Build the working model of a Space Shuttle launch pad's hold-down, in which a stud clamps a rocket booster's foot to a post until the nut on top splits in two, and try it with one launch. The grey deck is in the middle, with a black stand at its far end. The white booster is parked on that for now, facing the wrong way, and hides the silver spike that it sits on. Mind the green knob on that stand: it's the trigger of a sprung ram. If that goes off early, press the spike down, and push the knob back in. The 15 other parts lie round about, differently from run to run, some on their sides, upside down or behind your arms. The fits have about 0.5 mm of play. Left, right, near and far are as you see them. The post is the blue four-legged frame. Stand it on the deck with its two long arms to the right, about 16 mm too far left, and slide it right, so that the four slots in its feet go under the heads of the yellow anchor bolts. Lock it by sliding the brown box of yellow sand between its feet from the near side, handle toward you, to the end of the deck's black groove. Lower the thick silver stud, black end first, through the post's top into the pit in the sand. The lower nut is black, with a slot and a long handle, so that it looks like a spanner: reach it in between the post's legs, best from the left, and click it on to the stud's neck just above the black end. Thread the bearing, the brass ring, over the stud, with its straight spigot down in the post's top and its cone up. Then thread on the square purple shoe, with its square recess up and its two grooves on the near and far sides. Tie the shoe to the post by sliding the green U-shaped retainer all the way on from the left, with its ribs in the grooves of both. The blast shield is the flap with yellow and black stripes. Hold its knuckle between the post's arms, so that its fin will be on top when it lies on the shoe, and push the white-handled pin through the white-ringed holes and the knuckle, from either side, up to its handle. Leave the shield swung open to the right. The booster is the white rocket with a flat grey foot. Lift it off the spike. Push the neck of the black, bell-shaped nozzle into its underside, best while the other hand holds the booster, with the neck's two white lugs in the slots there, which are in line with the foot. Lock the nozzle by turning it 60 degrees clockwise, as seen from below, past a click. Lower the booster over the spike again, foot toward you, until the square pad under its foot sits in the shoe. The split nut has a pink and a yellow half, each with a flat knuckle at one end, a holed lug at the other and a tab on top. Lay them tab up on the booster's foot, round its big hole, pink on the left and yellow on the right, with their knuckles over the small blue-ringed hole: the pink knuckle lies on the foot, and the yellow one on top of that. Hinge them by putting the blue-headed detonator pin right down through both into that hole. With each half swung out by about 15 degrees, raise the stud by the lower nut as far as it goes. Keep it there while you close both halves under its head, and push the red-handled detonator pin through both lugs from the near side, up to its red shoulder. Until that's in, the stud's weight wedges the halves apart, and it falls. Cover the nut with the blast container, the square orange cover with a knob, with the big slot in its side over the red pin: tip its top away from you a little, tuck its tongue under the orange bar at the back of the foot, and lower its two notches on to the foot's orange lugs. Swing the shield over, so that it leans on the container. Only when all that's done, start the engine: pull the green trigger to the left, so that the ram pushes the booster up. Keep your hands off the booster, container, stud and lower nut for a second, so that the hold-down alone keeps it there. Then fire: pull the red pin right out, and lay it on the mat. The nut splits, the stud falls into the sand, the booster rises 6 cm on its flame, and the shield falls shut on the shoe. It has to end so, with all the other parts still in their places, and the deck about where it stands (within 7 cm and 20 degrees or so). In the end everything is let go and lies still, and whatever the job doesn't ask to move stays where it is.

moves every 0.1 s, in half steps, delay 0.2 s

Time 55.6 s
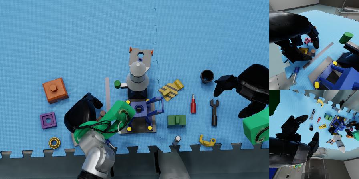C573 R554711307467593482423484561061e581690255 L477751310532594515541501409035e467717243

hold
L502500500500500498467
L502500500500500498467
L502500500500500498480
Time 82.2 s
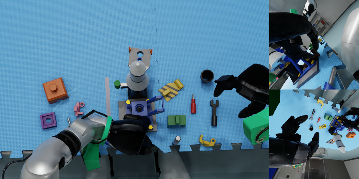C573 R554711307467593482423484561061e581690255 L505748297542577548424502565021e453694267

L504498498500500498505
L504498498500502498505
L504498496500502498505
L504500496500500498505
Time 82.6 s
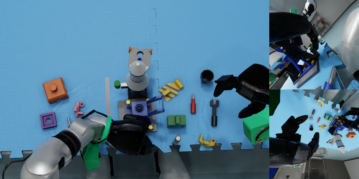C573 R554711307467593482423484561061e581690255 L505748297542577548424501565021e453694267

L504498498500500498505
L506498498
L504498498
L504498498
L506498498
L506498498
L493476483500502498483
L480454468500502498483
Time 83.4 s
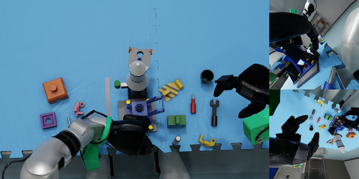C573 R554711307467593482423484561061e581690255 L505748297542577548424501565022e452694266

L496462442506508506489
L522482423513512515500
L529500428518514521500
L523510438522514528500
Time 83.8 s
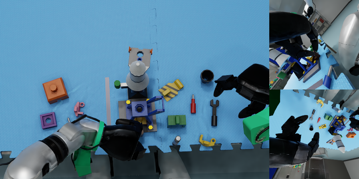C573 R554711307467593482423484561061e581690255 L500744292538578550424495565006e445690264

L521510457524514528500
L517512465524514530500
L516512477524516532500
L515512485524516532500
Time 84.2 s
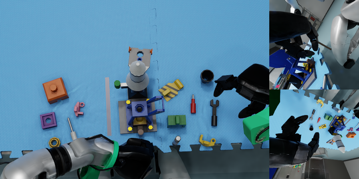C573 R554711307467593482423484561061e581690255 L503745283528576558431473568006e444690263

L512514497524514532500
L510516505524514532500
L509514519522512530500e546490533
L504514528518510527500e544486531
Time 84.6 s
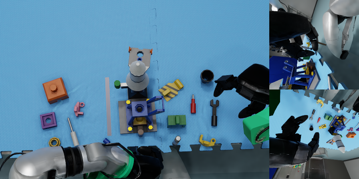C573 R554711307467593482423484561061e581690255 L506748282518572567444451567006e449690266

L502512526512506521500
L503516516505502512500
L501512514502502506500
L503510512
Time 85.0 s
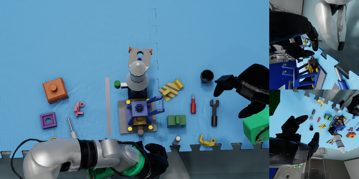C573 R554711307467593482423484561061e581690255 L506750287512565575457436563006e456689271

L505508512
L509506513502504500500e517490511
L509506513e519488511
L510506507
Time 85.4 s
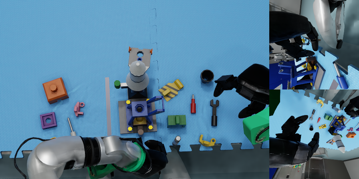C573 R554711307467593482423484561061e581690255 L506751290510565575459434563006e457689272

L506506498
L506502496
L508500495
L508500497
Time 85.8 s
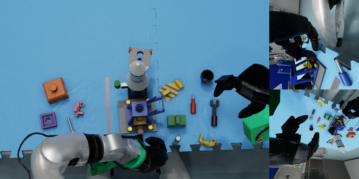C573 R554711307467593482423484561061e581690255 L506752292510565576460433562006e459687273

L508500497
L508500495
L508498495
L508498495
L508500495
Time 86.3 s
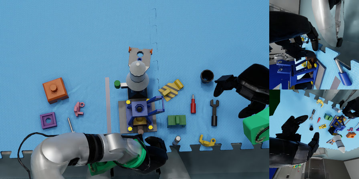C573 R554711307467593482423484561061e581690255 L506752292510565576460433562006e460687273

L508500495
L508500495
L508498495
L508498495
L510498501
L512498507
L509500513
L509500513
L509498511
L509496511
L509496513e513488509
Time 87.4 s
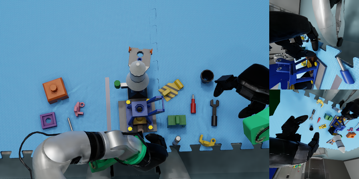C573 R554711307467593482423484561061e581690255 L506753294510565575460434563006e461687274

L509498511e513486509
L508500503
L504502500
L504500500
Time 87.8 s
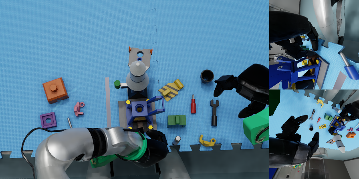C573 R554711307467593482423484561061e581690255 L506752296511565575460433563006e462685275

L506500500
L506498500
L506498500
L506498498
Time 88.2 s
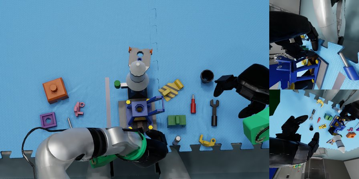C573 R554711307467593482423484561061e581690255 L506752296510565575460434563006e462685275

L506498500
L506498500
L506498500
L506498498
L506498500
L504498500
L505494490
L503490480
L504488476
L508488475
L508490479
L505490480
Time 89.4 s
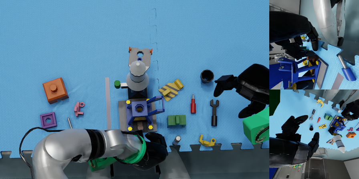C573 R554711307467593482423484561061e581690255 L506751294510565576459433562006e461684275

L505490480
L505490482
L507494486
L507496492
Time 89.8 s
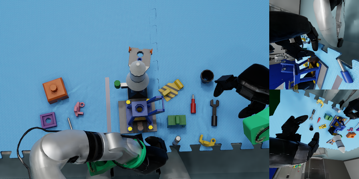C573 R554711307467593482423484561061e581690255 L506750292510565576459433562006e460684275

L506498494
L506498494
L506498496
L506498494
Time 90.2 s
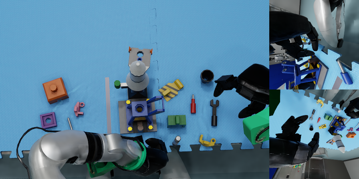C573 R554711307467593482423484561061e581690255 L506749291510565576459433562006e459684275

L506498496
L506498496
L506498496
L506498496
L506498496
L504500496
L502500496
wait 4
L512476495491494489530
L523450492484490477530
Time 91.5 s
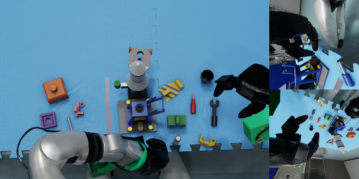C573 R554711307467593482423484561061e581690255 L507749290511565575459434563006e459683275

L533440490478486468522
L537442491478486466516
L543448491479486464511
L541450493479486464509
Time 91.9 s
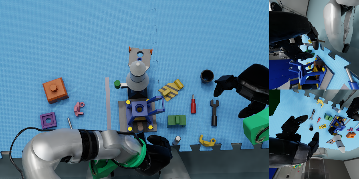C573 R554711307467593482423484561061e581690255 L510742289515570570448445566022e456681274

L540456495479484464507
L538462495479484464506
L539466493479484464505
L536470495479484464505
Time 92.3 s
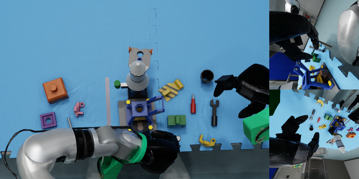C573 R554711307467593482423484561061e581690255 L516734288523575562434465566027e454680273

L536476497479484464505
L534482499480484466505
L526488502488488475505
L518496505493492485505
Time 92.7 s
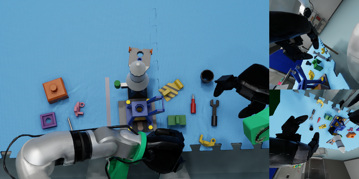C573 R554711307467593482423484561061e581690255 L522731286533577554423488563027e453683272

L513502509497496492505
L513506511498498494505
L511508511498498496505
L511510511498498496505
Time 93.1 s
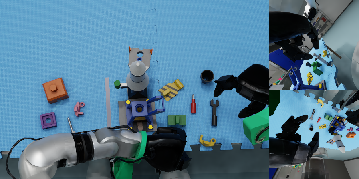C573 R554711307467593482423484561061e581690255 L524730287537577552420498560027e454686271

L507510509498498496505
L504506506500498498505
L502504504502498500505
L502500500502500500505
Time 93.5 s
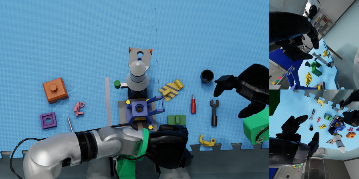C573 R554711307467593482423484561061e581690255 L526732288538577551420500559027e456687272

L502500500500500498505
L502500500500500498505
L502500500500500498505
L502500502500498500505
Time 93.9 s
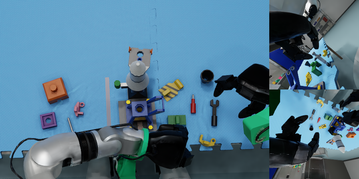C573 R554711307467593482423484561061e581690255 L526732288538577552420500559027e456688272

L502500502500498500505
L506508506500500500505
L509514511500502500505
L509518513500504502505
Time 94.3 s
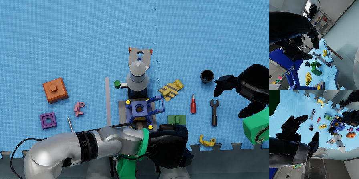C573 R554711307467593482423484561061e581690255 L526732288538577552419500559027e456688272

L507516513500504504505
L505514512500502502505
L507512511500502500505
L505512510500500500505
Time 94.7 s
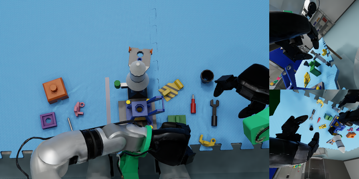C573 R554711307467593482423484561061e581690255 L528735290538577550420500560027e459689273

L505514508500500502505
L502508506
L500506502
hold
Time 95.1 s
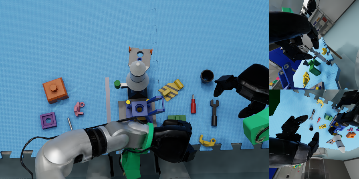C573 R554711307467593482423484561061e581690255 L529737292538577550420500561028e461689273

hold
hold
L500500500500500500471
L500500500500500500471
L500500500500500500482
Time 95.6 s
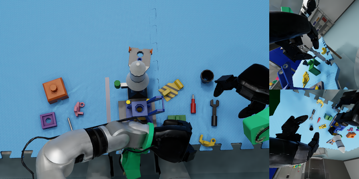C573 R554711307467593482423484561061e581690255 L529737292538578550421500561025e462690273

L500500500500500500495
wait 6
L502484500
L500470500
L502458500
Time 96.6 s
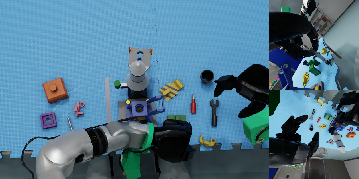C573 R554711307467593482423484561061e581690255 L529737292538578550421500561009e461689273

L506450498
L506466498
L504480498
L504492500
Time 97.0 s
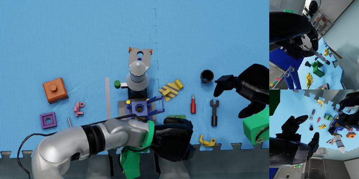C573 R554711307467593482423484561061e581690255 L529732292538578550421499561009e460686274

L504492500
L504492502
L504492502
L504492502
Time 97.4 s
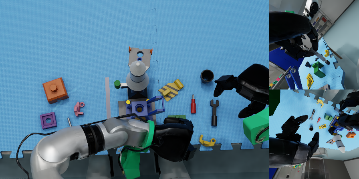C573 R554711307467593482423484561061e581690255 L529731292538578550421499561009e460686274

L504492502
L504492502
L504492502
L504492502
L502494502
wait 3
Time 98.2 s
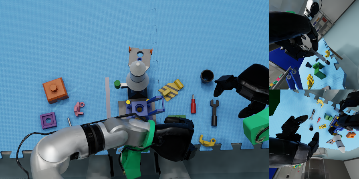C573 R554711307467593482423484561061e581690255 L529730292538578550421500561009e459685274

L489476481502492498496
L477452460502486498496
L460432473500474496496
L448428496498466494496
L436434529498458494496
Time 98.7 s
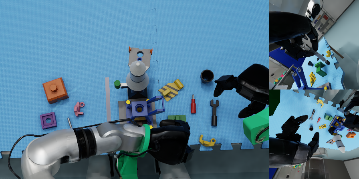C573 R554711307467593482423484561061e581690255 L525725289534577554417498555009e454684272

L437436539499458492496
L442452552500460494496
L452462553500466496496
L458470553500472496496
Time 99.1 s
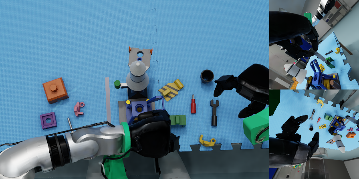C573 R554711307467593482423484561061e581690255 L513714295522577561406500533009e443678267

L471482538500482498496
L479494537500488498496
L485502537500492498496
L485504541500490500496
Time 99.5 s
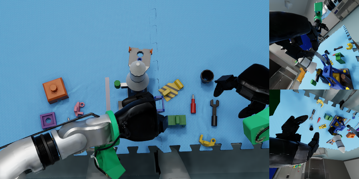C573 R554711307467593482423484561061e581690255 L506709302513576563402502519009e440675265

L487504535500492500496
L490502523
L491508517
L495512514e504514500
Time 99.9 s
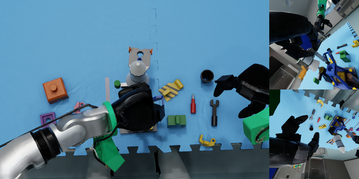C573 R554711307467593482423484561061e581690255 L504710308511576564401502514009e441676266

L495516514e504516500
L495514516504498500496
L493512518
L495512514
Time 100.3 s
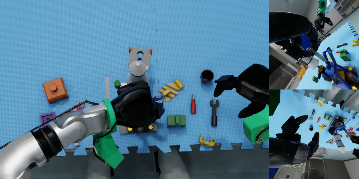C573 R554711307467593482423484561061e581690255 L504712310511577563401503514009e442677266

L495508512
L495506508
L496506504
L496504504
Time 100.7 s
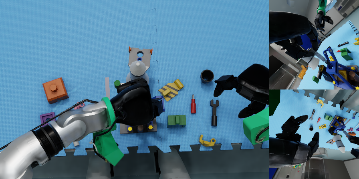C573 R554711307467593482423484561061e581690255 L504713311511576564401503514009e443678266

L496504504
L496502504
L496504504
L496504504
L496502504
L496504504
L496504504
L496502504
L496504502
L496510504500498504496
L498514506498498504496
L496518506
L493520508498498504496
L496514504
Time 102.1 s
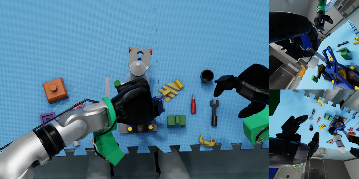C573 R554711307467593482423484561061e581690255 L504714312511577563401503513009e443679267

L496510504
L496506502
L496506502
L498504502
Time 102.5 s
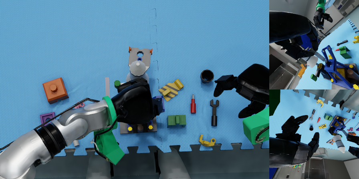C573 R554711307467593482423484561061e581690255 L504716312510577562401503513009e444679267

L498504502
L496504502
L496504502
L496504502
L496504502
L496504502
L496504502
L496504502
L496506502
L496506502
L496504502
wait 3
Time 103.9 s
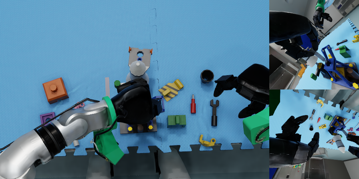C573 R554711307467593482423484561061e581690255 L503716312510577563401502513009e444679267

hold
L498504500
L500506500
L500506500
L500504502
L502504500
L502506500
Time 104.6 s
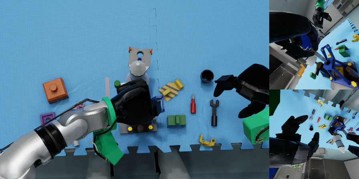C573 R554711307467593482423484561061e581690255 L503717312509578562401502513009e444680267

L502506500
L502506500
L502506502
L502506502
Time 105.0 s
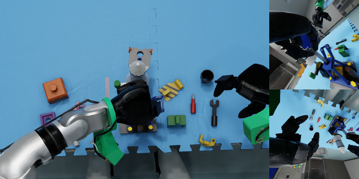C573 R554711307467593482423484561061e581690255 L503718312510578562401502513009e444680267

L500504500
L500504500498500500496
hold
hold
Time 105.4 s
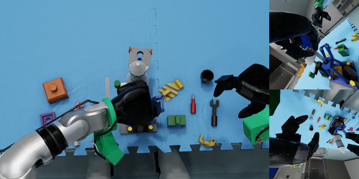C573 R554711307467593482423484561061e581690255 L503719312509578562401502513009e444681267

hold
hold
L502514500
L502526500
L502526502
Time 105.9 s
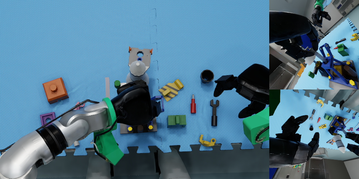C573 R554711307467593482423484561061e581690255 L503720312510578562401502513009e444681267

L502522502
L502520502
L500520502
L500518502
